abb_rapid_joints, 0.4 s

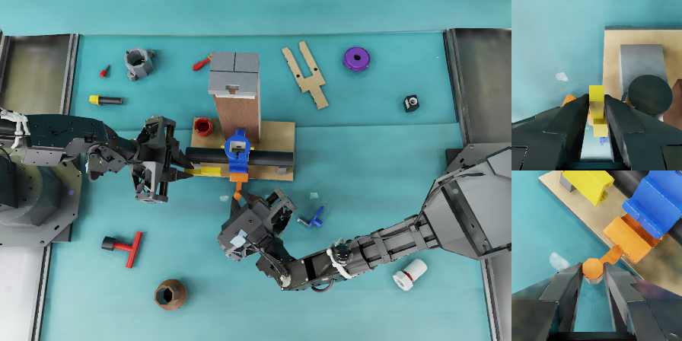R joints 21 37 6 -74 63 111, -9 45 38, 74 47 -49, 63 -74 24, 13. L joints 11 -11 54 161 -19 30, 40 146 63, -2 -50 -87, 100 -5 1, 9. Camera -158 -3 784, 26 2 -96, 0 -100 -2
T_ROB_R: MoveAbsJ [20.6,37.4,5.9,-74.2,62.9,110.7], vmax, fine, tool0;
T_ROB_R: g_MoveTo 13.2;
T_ROB_L: MoveAbsJ [11.4,-11.0,53.9,160.8,-18.6,30.3], vmax, fine, tool0;
T_ROB_L: g_MoveTo 9.1;

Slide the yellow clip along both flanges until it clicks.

T_ROB_R: MoveAbsJ [19.7,36.9,6.6,-74.9,62.1,110.4], vmax, fine, tool0;
T_ROB_R: g_MoveTo 0.0;
T_ROB_L: g_MoveTo 0.0;
